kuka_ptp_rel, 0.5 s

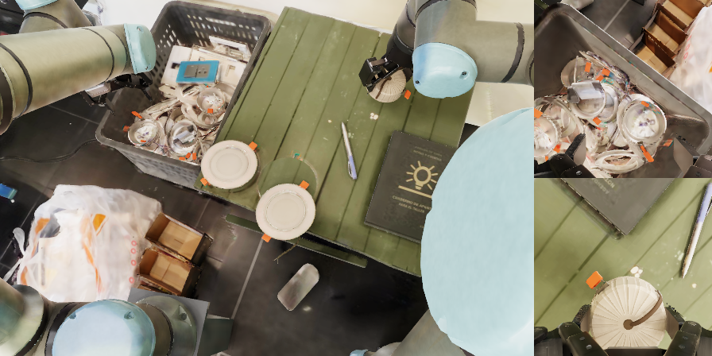R joints 91 -71 109 -134 -84 -27, 568 -99 88, 9 12 -99, -48 87 6, 77. L joints 101 -69 113 -131 -95 -16, 485 472 29, -6 -10 -99, -46 89 -6, 88. Camera 77 3 765, 34 15 -93, 18 -98 -9

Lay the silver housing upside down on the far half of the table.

R: PTP_REL {A1 0.42, A2 6.54, A3 -1.38, A4 -1.73, A5 -4.25, A6 0.24}
R: GRIP(37.6)
L: PTP_REL {A1 -0.15, A2 8.03, A3 3.61, A4 -13.81, A5 2.60, A6 -1.52}
L: GRIP(87.6)
